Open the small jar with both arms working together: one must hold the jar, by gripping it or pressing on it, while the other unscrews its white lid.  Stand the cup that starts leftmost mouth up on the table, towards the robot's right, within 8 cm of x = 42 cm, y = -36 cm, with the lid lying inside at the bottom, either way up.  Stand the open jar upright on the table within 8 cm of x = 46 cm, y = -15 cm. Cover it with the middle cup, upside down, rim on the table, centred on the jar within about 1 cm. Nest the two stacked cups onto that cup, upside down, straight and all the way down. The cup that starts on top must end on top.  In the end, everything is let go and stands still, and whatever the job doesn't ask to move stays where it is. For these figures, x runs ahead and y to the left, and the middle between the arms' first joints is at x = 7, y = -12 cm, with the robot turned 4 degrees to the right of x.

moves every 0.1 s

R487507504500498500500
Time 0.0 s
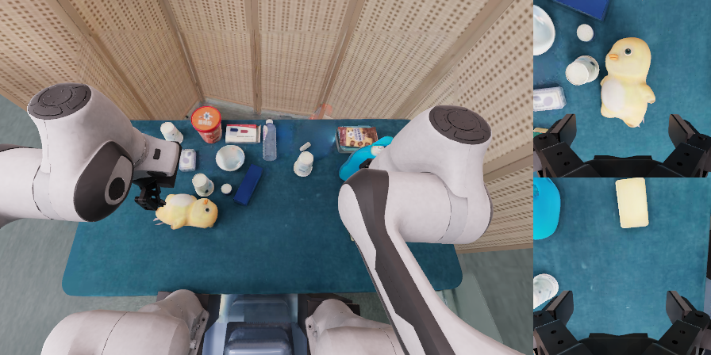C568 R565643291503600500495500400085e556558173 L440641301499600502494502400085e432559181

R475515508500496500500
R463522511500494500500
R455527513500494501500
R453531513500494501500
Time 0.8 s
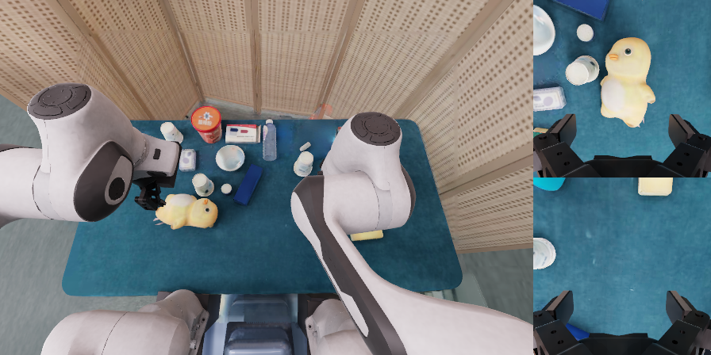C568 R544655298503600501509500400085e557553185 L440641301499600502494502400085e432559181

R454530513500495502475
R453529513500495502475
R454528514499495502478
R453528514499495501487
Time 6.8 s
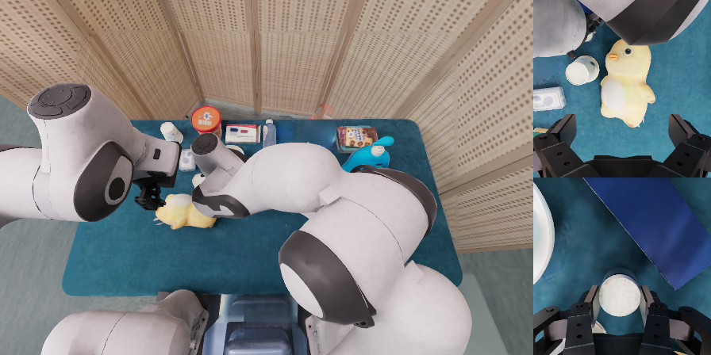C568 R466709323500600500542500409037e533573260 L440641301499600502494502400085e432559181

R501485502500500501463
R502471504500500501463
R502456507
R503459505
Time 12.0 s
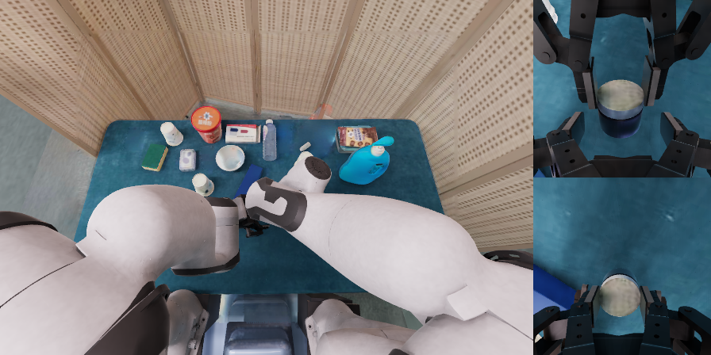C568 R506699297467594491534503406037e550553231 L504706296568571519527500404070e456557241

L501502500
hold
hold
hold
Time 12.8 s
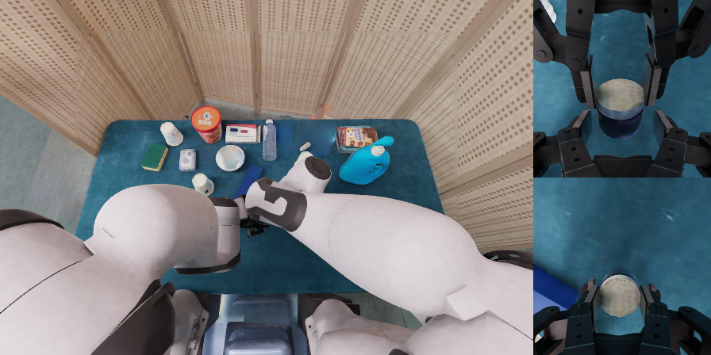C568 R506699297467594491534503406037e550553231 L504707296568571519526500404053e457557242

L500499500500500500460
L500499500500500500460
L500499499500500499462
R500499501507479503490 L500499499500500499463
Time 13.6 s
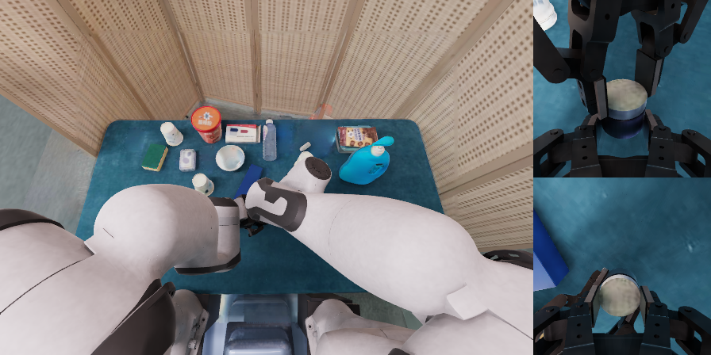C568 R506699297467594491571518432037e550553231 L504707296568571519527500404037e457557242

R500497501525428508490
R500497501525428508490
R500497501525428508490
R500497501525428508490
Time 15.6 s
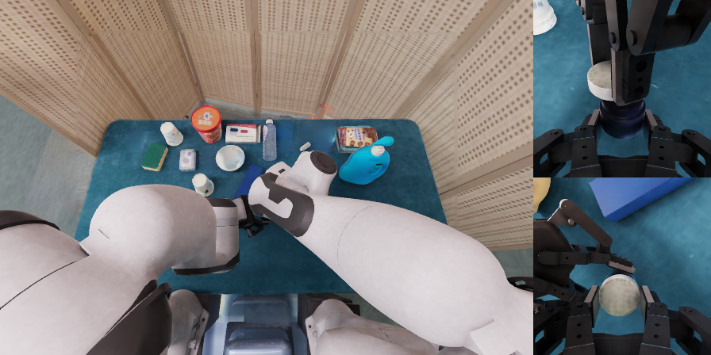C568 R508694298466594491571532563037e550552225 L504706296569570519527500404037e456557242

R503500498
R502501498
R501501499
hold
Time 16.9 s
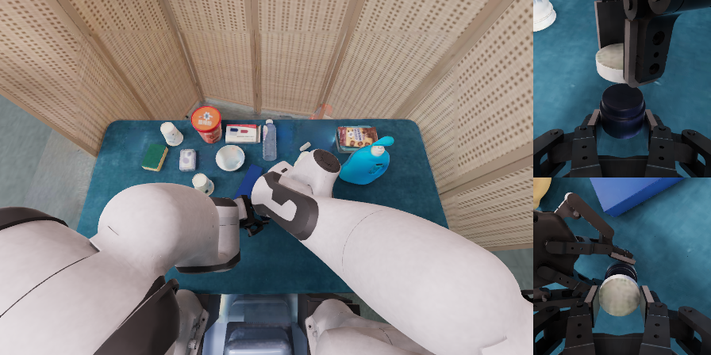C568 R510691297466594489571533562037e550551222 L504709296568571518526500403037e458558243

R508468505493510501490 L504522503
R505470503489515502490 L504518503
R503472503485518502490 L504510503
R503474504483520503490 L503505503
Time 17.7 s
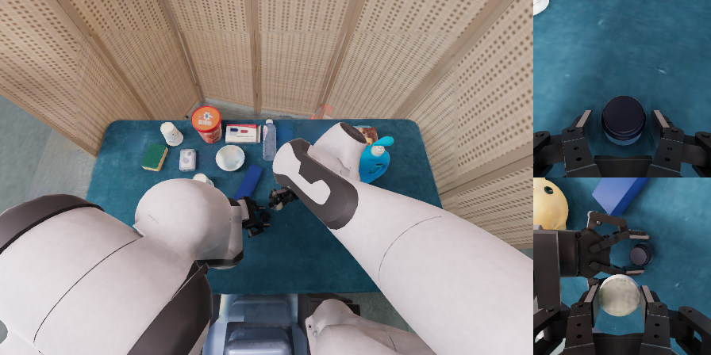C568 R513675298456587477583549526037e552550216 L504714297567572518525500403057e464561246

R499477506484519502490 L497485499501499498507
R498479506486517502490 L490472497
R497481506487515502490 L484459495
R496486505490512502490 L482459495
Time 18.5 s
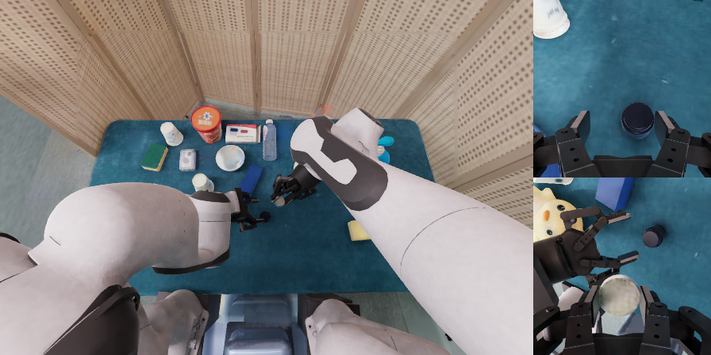C568 R514666299447580471584554494037e554550216 L498700301567571519524502403060e448554239

R494485507491512503490 L473465511498498501500
R493484506490513503490 L471468513497499504500
R493482507489514504490 L468467517497500506500
R494485507491512504490 L473471515498499504500
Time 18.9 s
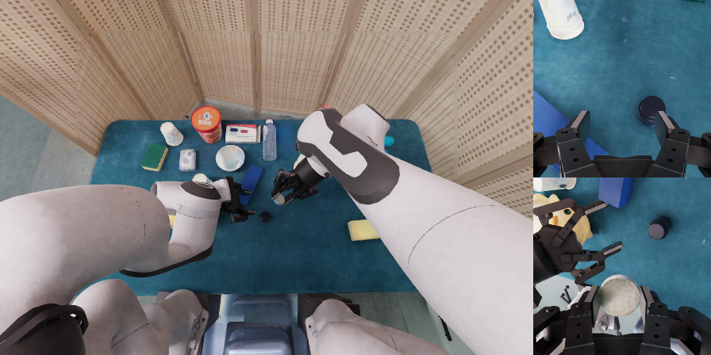C568 R514662299443576469582554481037e554550216 L491693306565575516523501403060e439552234

R494484507491512504490 L472470519498498505500
R494484507491513504490 L470470521498499507500
R494482507489514504490 L467469524497499509500
R494485507491512503490 L472473521498498507500
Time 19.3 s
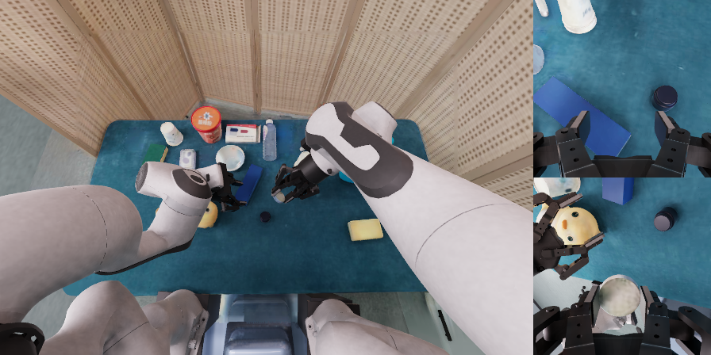C568 R514659299439573469579554470037e554550216 L485687311560579513520501402060e433551230

R495484507491512503490 L470475523499498507520
R494483507490513503490 L467479524499498508520
R494481507489515504490 L463481528498499510517
R495484507491512503490 L470484523498498508508
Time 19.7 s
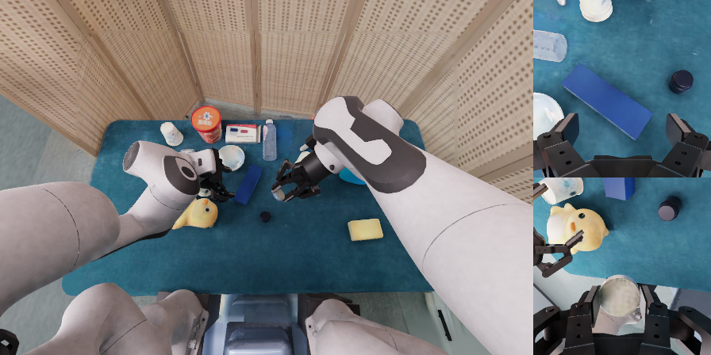C568 R514655300434569469574552457037e555550216 L475680320552584513520503402080e429551227

R495484507491512503490 L470488524498499507500
R495483507490513503490 L468493525497500508500
R494481507489514504490 L463497529496500510500
R495484507491512503490 L468499525496499508500
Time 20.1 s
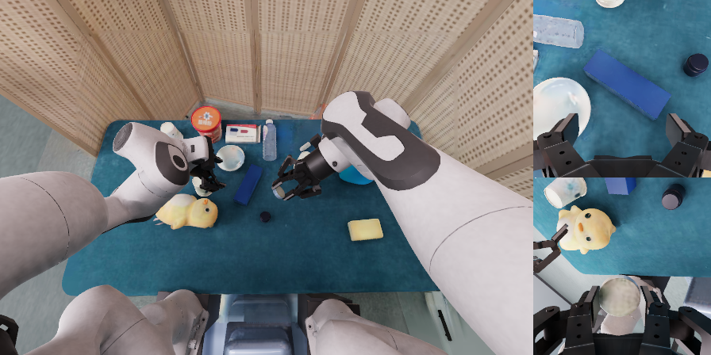C568 R514651301430565470568549445037e555550215 L468678327546588512518504402080e430551229

R496483507491512503490 L466501528496499509500
R495483507490513503490 L464503529496500510500
R495481507489515504490 L460502533496500512500
R496484507491512503490 L466502527496499510500
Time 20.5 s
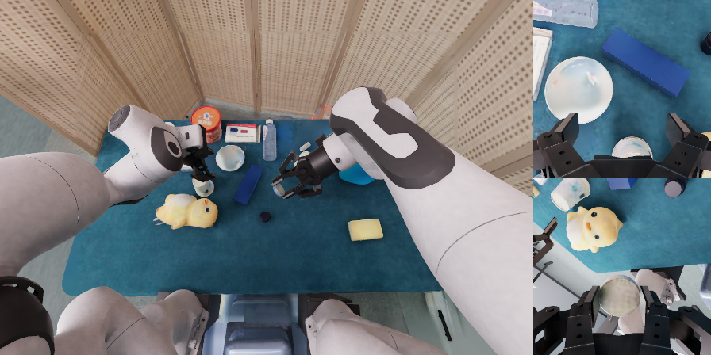C568 R514648301426561472561545435037e555550214 L459678335539592510516504401080e433552234

R496484507491512503490 L465502529496499510500
R496483506490513503490 L463502530496500510500
R495481507489515504490 L458501533496500511500
R496484506491512503490 L464501528496499510500
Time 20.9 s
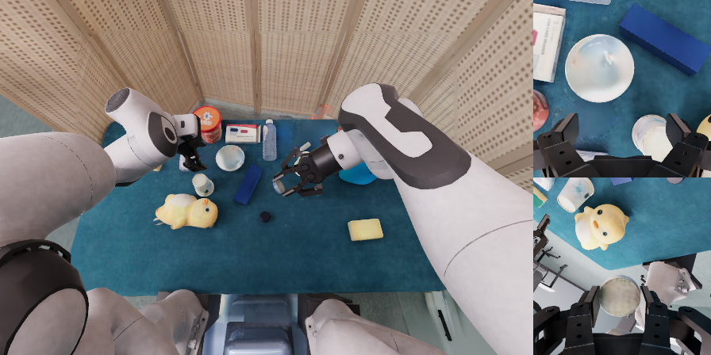C568 R514644302422558475554540426037e555550213 L451678343531595508513504401080e436553240

R497484506491512503490 L463501529496499510500
R497484505490513503490 L462501530496499511500
R496482505489515504490 L457500533496499512500
R497486505491512503490 L463500528497499511500
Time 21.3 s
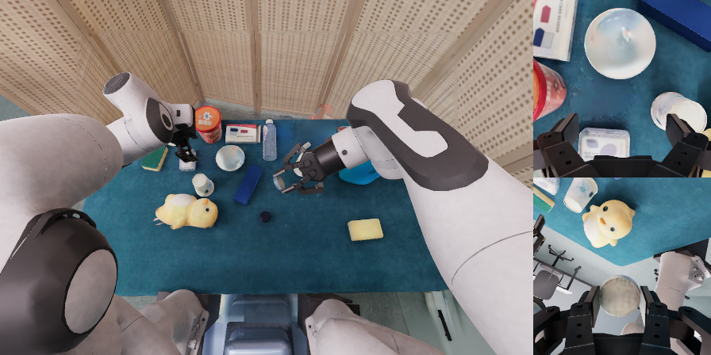C568 R513640303420555477547535419037e555550211 L444678350524597506512503401080e439555246

R497486504491513503490 L462500529497499511500
R497485504490513503490 L460501530496499511500
R497484503489515504490 L456501533496499512500
R497486503491512504490 L461501528497499511500
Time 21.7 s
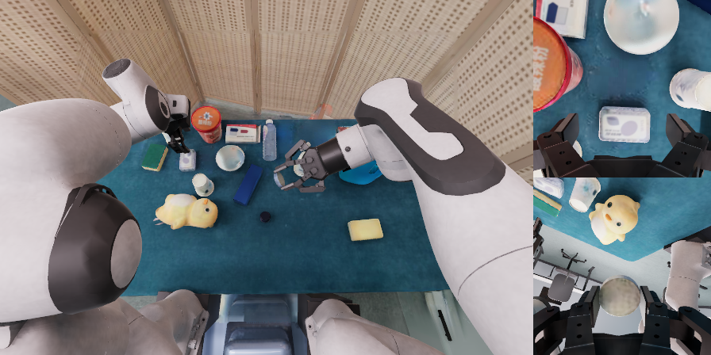C568 R513636304416552482537528411037e554550209 L434679359515599504510502400080e443559255

R497486503491513504490 L460503529497499512500
R497485503490514503490 L459504530497500512500
R497484503488515503490 L455505534497500513500
R498486502490512503490 L461503528497499511500
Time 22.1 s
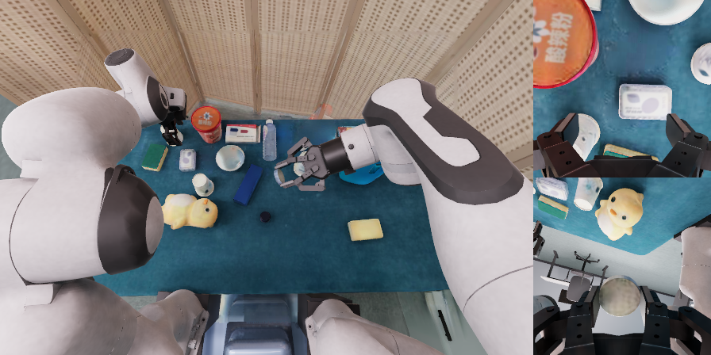C568 R513632304414549486527520406037e554550206 L426681367506600502508502400080e445564262

R498486503490512503490 L459505529497499508500e497521530
R498485503490513504490 L458505531498499506500e493523531
R498485504489514504490 L456505532499499504500
R498487503491513504490 L461503528499499503500
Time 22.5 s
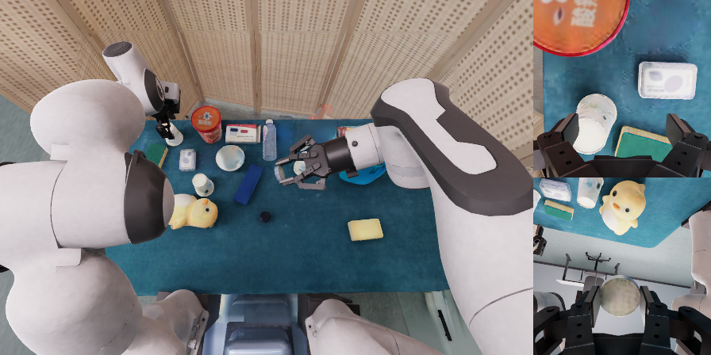C568 R513628305412546490517513402037e553550203 L416683375502600501509501400080e445570270

R498488503492512503490 L468507524
R498489503492511503490 L475508521
R498490503493510503490 L480509519
R499491503494509503490 L483508516
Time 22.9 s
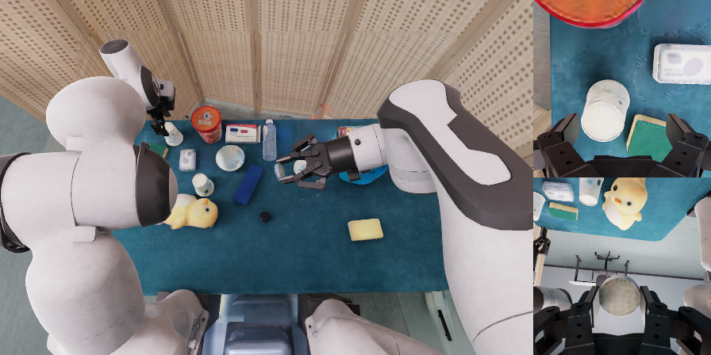C568 R513626305411545494511507401037e552551200 L411686379500600500509500400080e444575275

R499493503494508503490 L484506514
R499494504495508503490 L485504512
R499494504495507502490 L486502511
R499495504496507502490 L486501510
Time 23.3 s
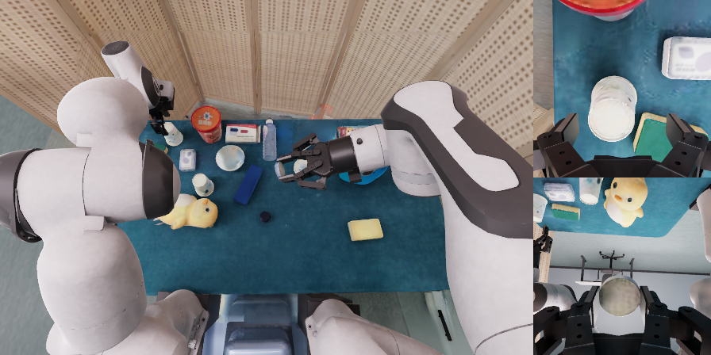C568 R513624305410544496506503400037e552551198 L408689382500600500508500400080e443578279

R499495504496507502490 L487501510
R499495504496507502490 L487500509
R499496504497506502490 L489498507
R499497504498505502490 L490497506
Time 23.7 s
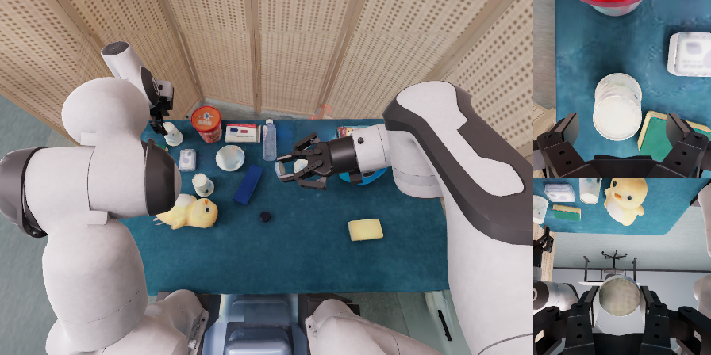C568 R513623305410544497504502400037e551551197 L407691384500600500508500400080e442580280

R499498504498504502490 L492495504
R499499504498504502490 L492495504
R499499504498504502490 L492494503
R499500504499504502490 L492494503
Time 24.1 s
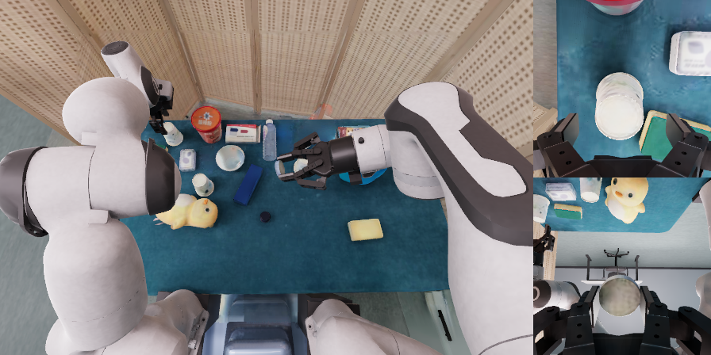C568 R513623305409542498502500400037e551551197 L406691384500600500509500400080e442580281

R499500503 L493495502
R499501502 L495497501
R499501502 L499498501
L501500500
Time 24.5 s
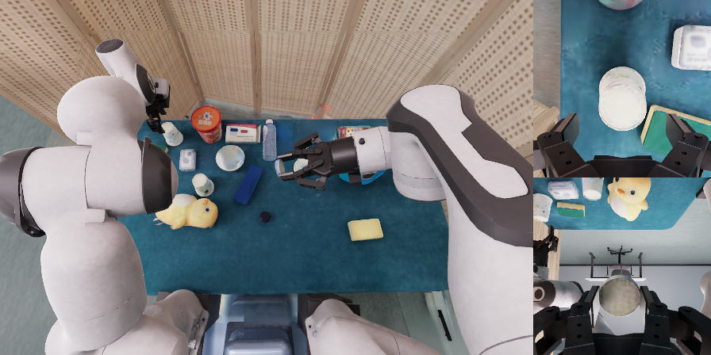C568 R513623306409541500500500400037e551551197 L405690385500600500509500400080e441580281

L502500500
hold
hold
hold
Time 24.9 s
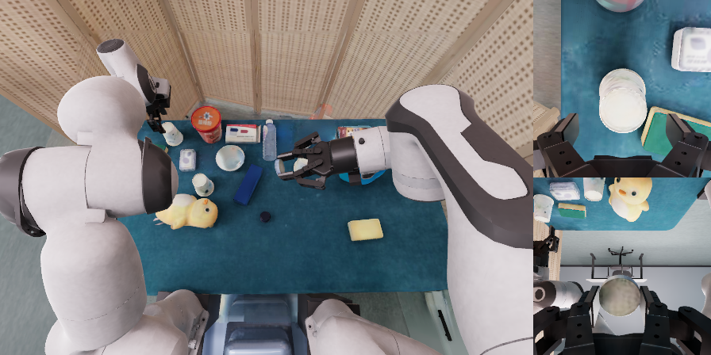C568 R513623306409542500500500400037e551551197 L405690385501600500509500400080e441581281

hold
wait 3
L500511501
L500522502
L500532503
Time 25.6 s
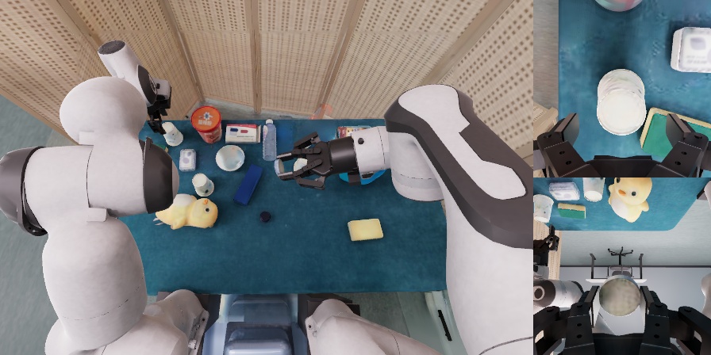C568 R513623306409542500500500400037e551551197 L405692385501600499509499400080e441581282

L499539504
L498534505
L497525505
L497514506
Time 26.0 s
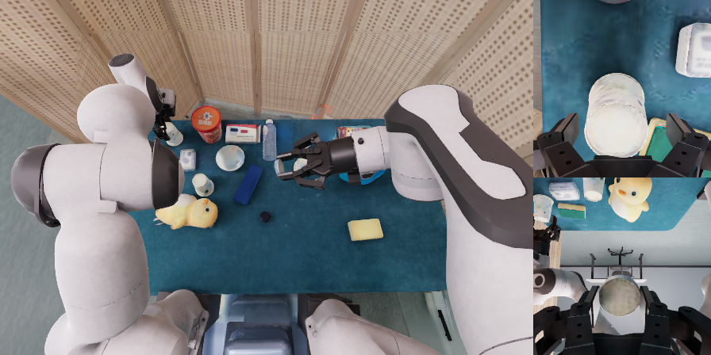C568 R513623306409542500500500400037e551551197 L405702384501600498510498400080e441585285

L498505507
L499500508503501501500
L499500507
L499500507503501501460
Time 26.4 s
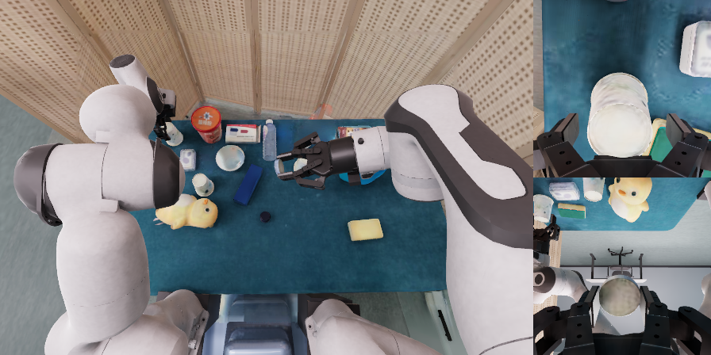C568 R513623306409542500500500400037e551551197 L405702384500600499509499400080e441586285

L499501504502501500460
L499502502501500500460
L499502501500500500460
L500502500500500500460
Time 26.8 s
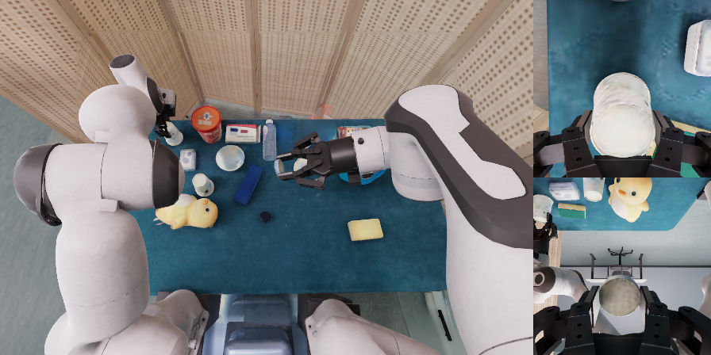C568 R513623306409542500500500400037e551551197 L405702385500600500509500400053e441586285

L500502500500500500460
L501479506500500500460
L502456512500500500460
L505434509
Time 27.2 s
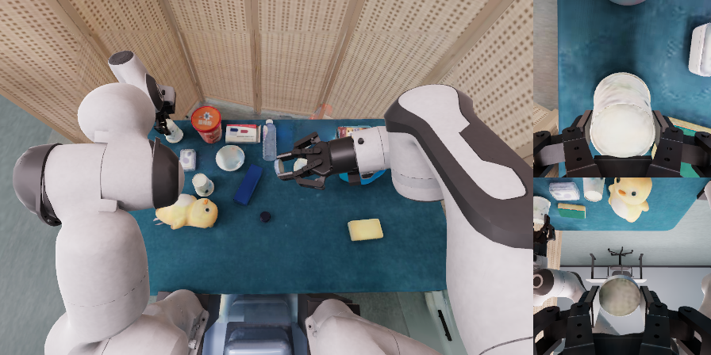C568 R513623306409542500500500400037e551551197 L406698389500600502508502400052e441585284

L507418501
L509413488497499498490
L512414479497498496490
L514423473497498488490
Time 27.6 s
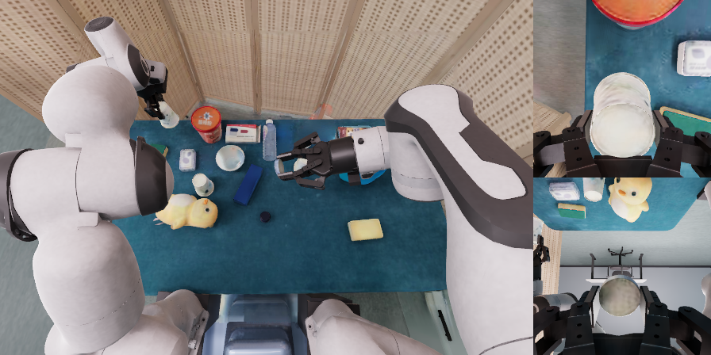C568 R513623306409542500500500400037e551551197 L408675390505600504506503400052e439578279

L515432470497498482490
L521445464497498477490
L526454460498499473490
L533468455499501473490e481470464
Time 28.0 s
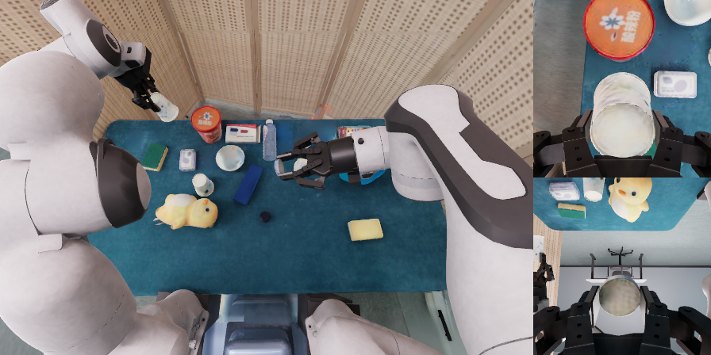C568 R513623306409542500500500400037e551551197 L413658384526597503509501400052e435570271

L538479451499501473490
L535487455499501479490
L536489453499501479490
L538489451499502478490
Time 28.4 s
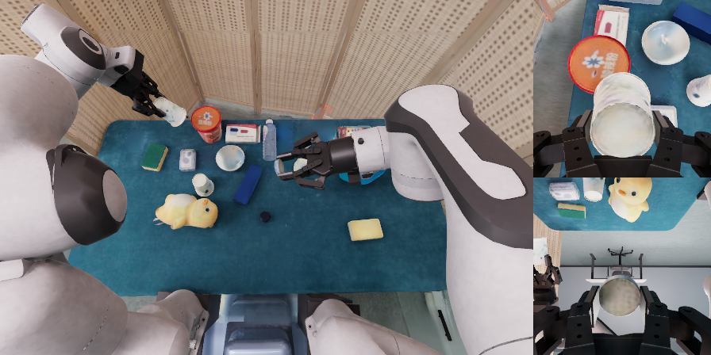C568 R513623306409542500500500400037e551551197 L421655375546589504508500400052e431565265

L534489455499502480490
L534489453499502479490
L536487451500501478490
L532488455500501481490
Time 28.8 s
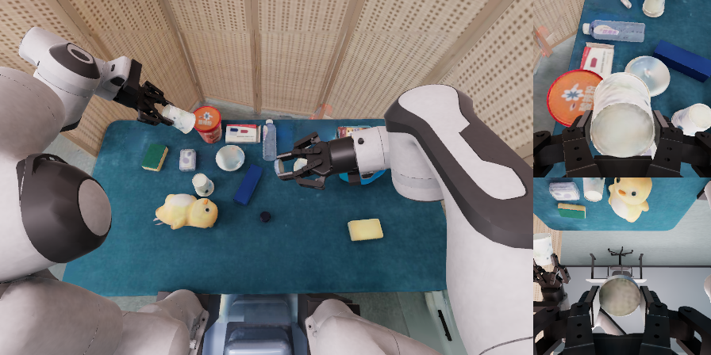C568 R513623306409542500500500400037e551551197 L430654367562578504507500400052e430562259

L534488453500502479490
L536487451500502478490
L533487456499502480490
L534487454499501479490
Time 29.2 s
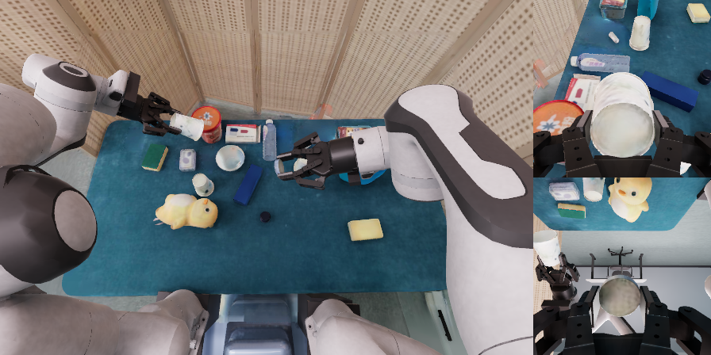C568 R513623306409542500500500400037e551551197 L438652358576565504506499400052e429559255

L536486453500502478490
L532487457500502481490
L533487455500502479490
L535486453500501478490
